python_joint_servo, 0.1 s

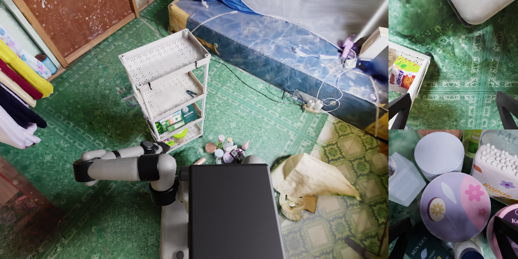R joints 22 10 19 -70 -33 -17 -49, 335 -222 54, 47 49 -73, 73 -69 0, 89. L joints -57 82 -94 -129 -33 14 -51, 245 241 358, 1 3 -100, -83 55 1, 89. Camera -161 43 1494, 46 0 -89, 0 -100 0
right.servo_j([0.383, 0.168, 0.338, -1.214, -0.582, -0.299, -0.854])
right.gripper.move(0.089)
left.servo_j([-1.003, 1.423, -1.647, -2.243, -0.572, 0.246, -0.883])
left.gripper.move(0.089)

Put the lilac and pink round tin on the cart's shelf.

right.servo_j([0.357, 0.160, 0.328, -1.184, -0.594, -0.304, -0.838])
